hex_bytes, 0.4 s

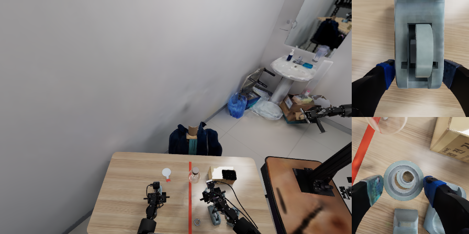R 212 1159 413, -12 79 61, 96 -7 27, 47. L -129 1225 392, -1 95 31, 100 -1 6, 52. Camera 1278, 0 73 69, 100 1 0

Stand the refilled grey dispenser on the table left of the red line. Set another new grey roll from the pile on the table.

86F7FB7327E98C9753F4182B5C28087FA8077CBE2F
